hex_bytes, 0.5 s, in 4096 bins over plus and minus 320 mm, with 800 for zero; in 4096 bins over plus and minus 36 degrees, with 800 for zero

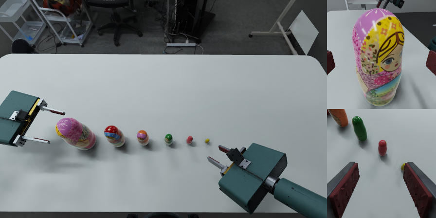R 161 469 99, -49 67 56, 75 0 66, 42. L -340 448 180, 95 26 -15, -15 -1 -99, 86. Base. Head 0 62. Camera 589, 0 88 47, 100 0 0

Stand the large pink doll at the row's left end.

80080080080080080085082E8027707F98077E50008008007FD800800
